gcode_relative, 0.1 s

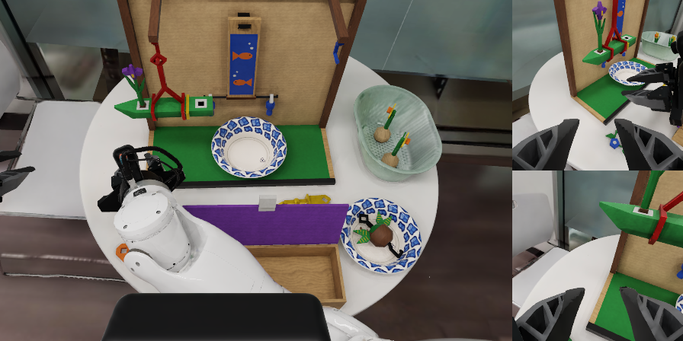R 447 153 181, 88 24 -42, 33 -93 17, 29. L 387 312 271, 63 -61 -47, -69 -72 0, 30. Camera 3 -3 847, 53 -8 -84, -6 -100 6

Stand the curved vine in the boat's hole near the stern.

T1 G91 G1 X-2.4 Y0.8 Z-7.5 A-2.3 B2.8 C1.5 S35.1
T2 G91 G1 X0.0 Y0.0 Z0.0 A0.0 B0.0 C0.0 S30.5
